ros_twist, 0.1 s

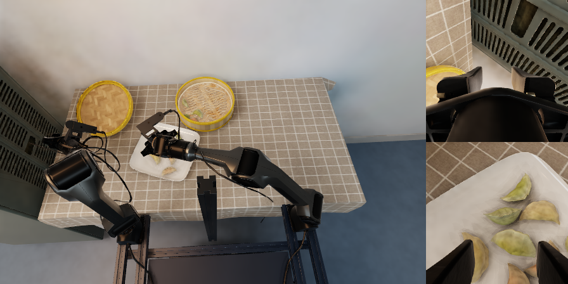R 296 212 120, 53 29 -79, 55 -83 6, 41. L 319 572 148, 59 69 -41, -17 60 78, 42. Camera -167 14 936, 48 -2 -88, -6 -100 -1

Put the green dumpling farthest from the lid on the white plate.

right_twist: {linear: {x: 0.260, y: -0.110, z: 0.037}, angular: {x: 0.20, y: -0.06, z: -0.07}}
right_gripper: {position: 0.041}
left_twist: {linear: {x: 0.000, y: 0.000, z: 0.000}, angular: {x: 0.00, y: 0.00, z: 0.00}}
left_gripper: {position: 0.041}
